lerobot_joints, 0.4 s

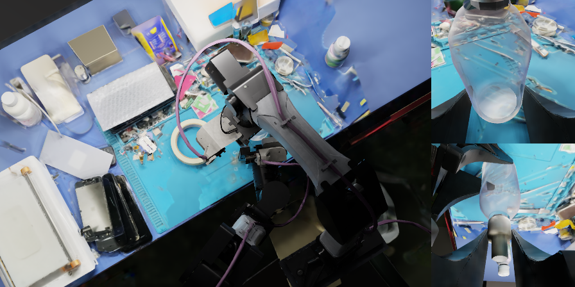R joints 7 101 85 -74 0 -93, 326 -239 138, 0 -1 -100, 99 17 0, 26. L joints -69 146 74 71 -46 0, 319 -239 24, 92 -38 -1, -38 -92 -1, 55. Camera 111 -7 1306, 17 -10 -98, -51 -86 0
{"right_j1.pos": 6.8, "right_j2.pos": 100.9, "right_j3.pos": 85.4, "right_j4.pos": -74.5, "right_j5.pos": 0.4, "right_j6.pos": -93.0, "right_grip.pos": 30, "left_j1.pos": -68.7, "left_j2.pos": 145.7, "left_j3.pos": 73.7, "left_j4.pos": 71.0, "left_j5.pos": -46.1, "left_j6.pos": 0.2, "left_grip.pos": 63}

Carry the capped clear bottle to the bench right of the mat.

{"right_j1.pos": 6.8, "right_j2.pos": 101.7, "right_j3.pos": 82.7, "right_j4.pos": -71.6, "right_j5.pos": 0.3, "right_j6.pos": -91.6, "right_grip.pos": 0, "left_j1.pos": -68.7, "left_j2.pos": 145.7, "left_j3.pos": 73.7, "left_j4.pos": 71.0, "left_j5.pos": -46.1, "left_j6.pos": 0.2, "left_grip.pos": 17}
